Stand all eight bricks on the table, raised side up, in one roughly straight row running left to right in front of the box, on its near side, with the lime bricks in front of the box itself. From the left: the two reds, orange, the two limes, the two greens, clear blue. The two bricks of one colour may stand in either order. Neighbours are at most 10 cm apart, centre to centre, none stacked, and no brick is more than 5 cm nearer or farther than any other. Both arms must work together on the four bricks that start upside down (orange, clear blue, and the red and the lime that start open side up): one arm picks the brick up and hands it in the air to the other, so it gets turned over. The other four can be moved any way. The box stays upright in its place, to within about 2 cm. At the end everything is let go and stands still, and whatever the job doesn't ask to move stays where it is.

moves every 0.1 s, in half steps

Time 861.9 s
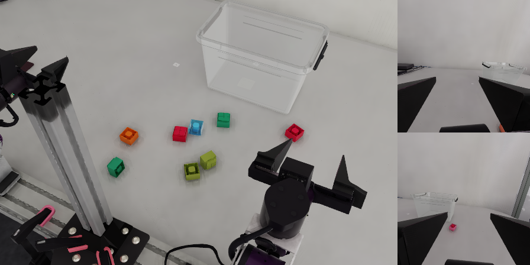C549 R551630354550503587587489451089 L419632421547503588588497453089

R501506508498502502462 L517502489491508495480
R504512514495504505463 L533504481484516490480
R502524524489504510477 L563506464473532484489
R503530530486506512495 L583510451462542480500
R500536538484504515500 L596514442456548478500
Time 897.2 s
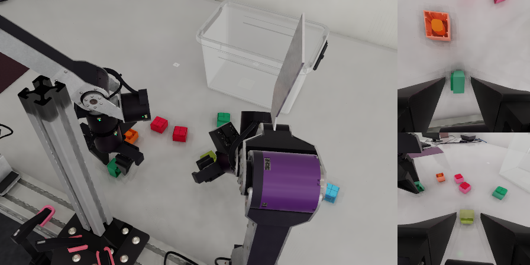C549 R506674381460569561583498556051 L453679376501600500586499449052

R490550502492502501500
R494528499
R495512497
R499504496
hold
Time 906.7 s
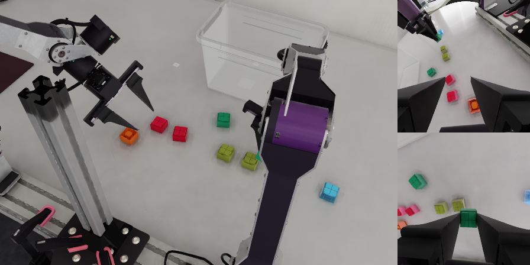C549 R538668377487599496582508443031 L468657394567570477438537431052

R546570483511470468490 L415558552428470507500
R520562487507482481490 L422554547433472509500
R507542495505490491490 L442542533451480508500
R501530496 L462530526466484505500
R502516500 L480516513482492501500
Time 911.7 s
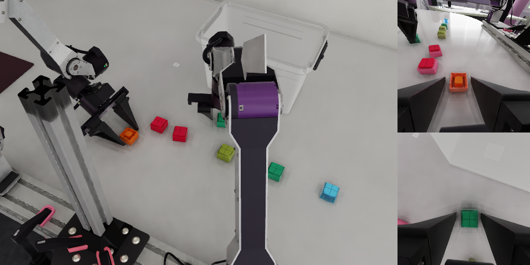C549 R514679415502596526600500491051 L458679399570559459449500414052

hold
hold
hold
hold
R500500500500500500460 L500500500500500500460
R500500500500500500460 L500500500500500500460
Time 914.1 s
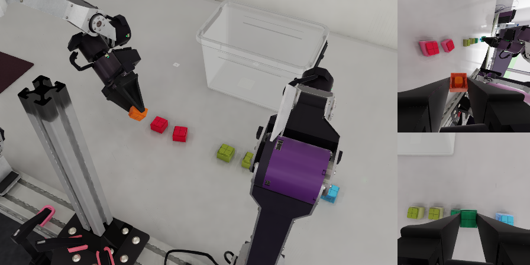C549 R552670373511596524591500459031 L468656398557558442553420472030

R544550455500514500490 L547470491440458546490
R519550479498510500490 L547472491441458548490
R504538497 L543474491446462543490
R500528498 L541476494451466536490
R500512500 L532482495466476526490
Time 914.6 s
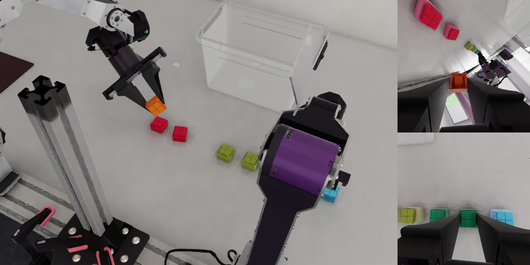C549 R556679369512597523589500455031 L478649396558550436579449533030

R500504500 L524486496478484518490
L514492498489492508490
L506496501
L503498504
L503498504
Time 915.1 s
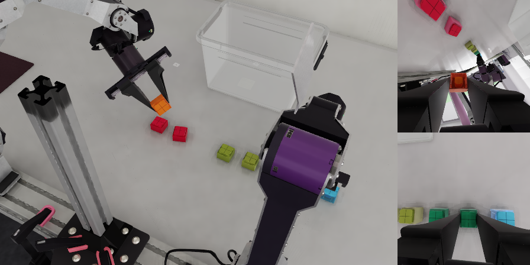C549 R556680369512597523589500455031 L480648396559548435580456541030

hold
hold
hold
hold
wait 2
R500500500500500500516
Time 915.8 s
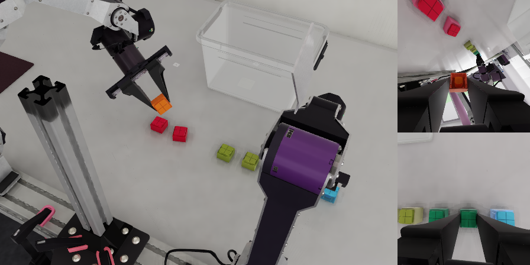C549 R556680369512597523589500454032 L481647396559548435580456540030

R500500500500500500516
R500500500500500500513
hold
hold
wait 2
R499476496502500502500
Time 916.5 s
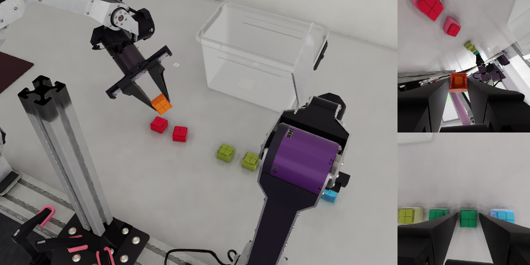C549 R556679368512597523589500454045 L481647396559548435580456540030

R497452494505500503500
R458424503520502513500
R424408516536506521500
R392416523542504524500
R372436522542502526500
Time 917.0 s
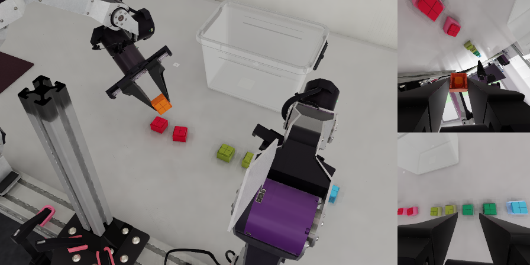C549 R541663372499590543583525451045 L481647396559548435580456540030

R362448524543500528500
R360450524543500528500
R362452524542498526500
R362454522544498525500
R365456519542498524500
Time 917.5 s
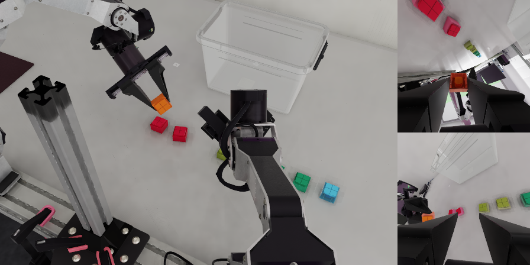C549 R508651380483565574569561462045 L481647396559548435580456540030

R365462515538496524500
R371470526536496525500
R378480533534496523500
R409510540521498515500
R437530548512498510500
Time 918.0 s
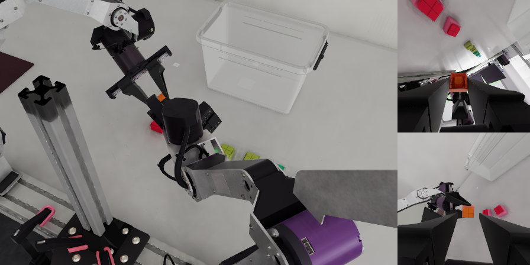C549 R483643389474534590554583484045 L481647396559548435580456540030

R465536548
R478532544
R487520530
R492510524
R498506512
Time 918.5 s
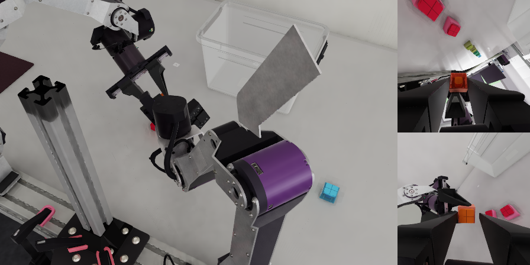C549 R479648396474534590553583484045 L481647396559548435580456540030

R499502506
hold
hold
hold
R501496504502498500460
R499492508502498500460
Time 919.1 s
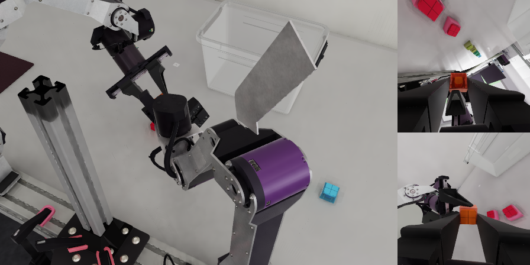C549 R478647397473533590552584485031 L481647396559548435580456540031

R503496508500500498469
R503496506500502500470
R503496504500502500471
R503498504500500500471
R503496504
R505496503
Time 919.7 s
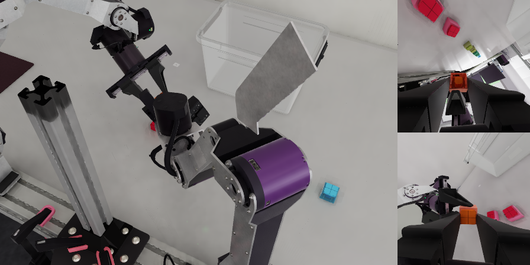C549 R478647397473534590553584485029 L481647397560548436580456541031

R503496504
hold
hold
L499500496500502500523
L499500496500502500523
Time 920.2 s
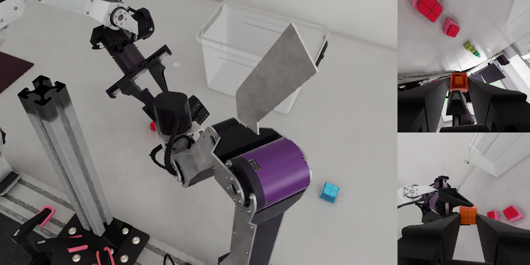C549 R478647398473533590553584485029 L481647396559548435580455540042

L499500496498500502518
R499504496
R499504496
R499504496
hold
R502498486498500498490 L492494511
R506492475495500497490 L483486521
